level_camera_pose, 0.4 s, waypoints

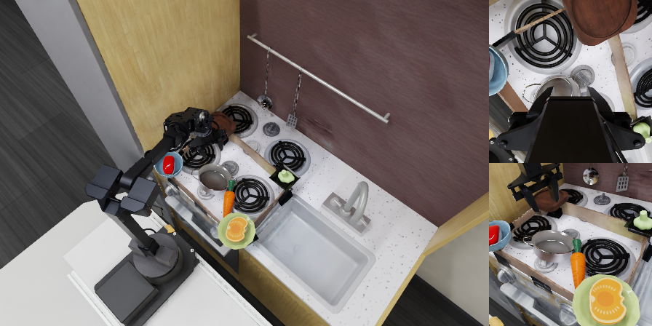R -81 767 498, 12 99 8, 92 -14 37, 39. Camera 946, 1 86 51, 100 -1 0
R480692375512599508592486537039

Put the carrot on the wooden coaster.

R487696351521597507598479492039
